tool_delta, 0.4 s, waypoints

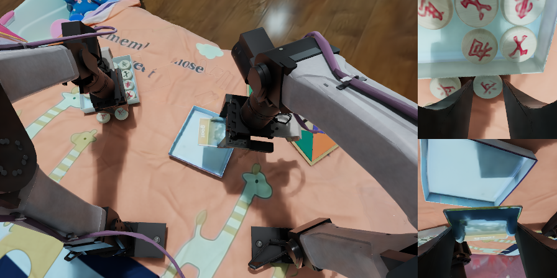R 28 466 191, -19 98 1, -5 0 -100, 70. L -272 557 304, -8 95 29, 97 1 25, 35. Camera 601, -2 94 35, 100 2 0

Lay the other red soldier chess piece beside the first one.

R478496501510502478495 L500500500500500500511
